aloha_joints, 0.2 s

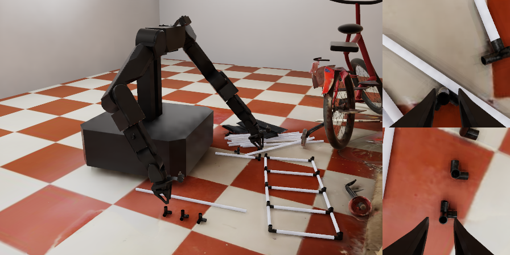R joints 4 58 49 -62 -61 9 14, 315 -504 72, 29 6 -96, 18 -98 -1, 33. L joints 33 -21 -63 24 58 -6 -15, 592 304 31, 47 -9 -88, -18 -98 0, 31. Torso joints 328. Base. Camera 851 -1697 878, -32 88 -34, 94 34 0
[0.573, -0.369, -1.104, 0.426, 1.009, -0.112, -0.259, 0.31, 0.065, 1.014, 0.848, -1.082, -1.067, 0.154, 0.248, 0.33, 0.328, 0.000, 0.000, 0.000]

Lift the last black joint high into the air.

[0.573, -0.369, -1.104, 0.426, 1.009, -0.112, -0.259, 0.32, 0.069, 1.016, 0.845, -1.085, -1.069, 0.153, 0.248, 0.34, 0.328, 0.000, 0.000, 0.000]
